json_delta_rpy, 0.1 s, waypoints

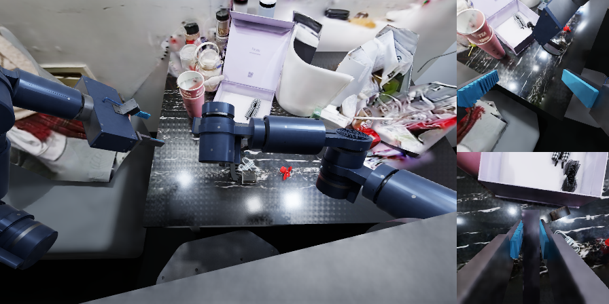R 523 -99 99, 36 -13 -92, -35 -94 0, 19. L 500 99 248, 17 -55 -82, -95 -30 0, 91. Base. Head -12 62. Camera 152 -16 705, 47 -12 -88, -21 -98 2

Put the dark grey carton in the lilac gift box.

{"right": {"position": {"x": 4.1, "y": 0.3, "z": 0.2}, "rotation": {"roll": 0.2, "pitch": 0.1, "yaw": -0.5}, "grip": 0.14}, "left": {"rotation": {"roll": -0.2, "pitch": 0.1, "yaw": 0.7}}, "base": {"forward": -0.3, "left": 0.0, "turn_left": 0.0}, "head": {"pan": 0.0, "tilt": -0.3}}
